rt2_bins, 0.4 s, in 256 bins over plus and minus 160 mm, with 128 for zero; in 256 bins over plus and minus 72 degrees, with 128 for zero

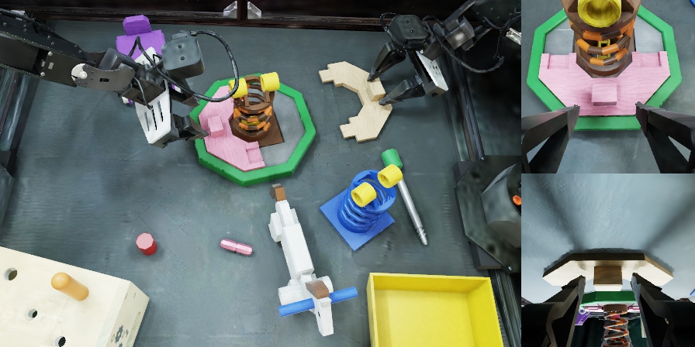R 249 -262 27, -16 62 -77, -97 -25 0, 50. L 136 67 82, 17 -63 -76, -97 -25 0, 50. Camera -261 -11 699, 44 -4 -90, 1 -100 5

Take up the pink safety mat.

0 137 115 156 128 126 128 24 133 113 119 126 127 128 39
